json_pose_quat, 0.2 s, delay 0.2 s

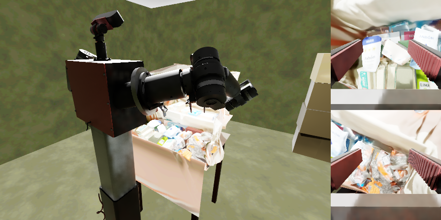R 492 -151 122, 28 1 -96, 40 -91 11, 79. L 445 142 51, 47 21 -85, 3 -97 -23, 77. Camera -430 -635 506, 72 60 -34, 64 -77 0
{"right": {"position": [0.492, -0.151, 0.122], "rotation": [0.027, 0.967, 0.213, 0.138], "gripper": 0.079}, "left": {"position": [0.445, 0.142, 0.051], "rotation": [0.115, -0.963, 0.014, -0.245], "gripper": 0.077}}

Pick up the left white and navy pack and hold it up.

{"right": {"gripper": 0.080}, "left": {"position": [0.410, 0.193, -0.002], "rotation": [0.158, -0.960, 0.010, -0.230], "gripper": 0.076}}
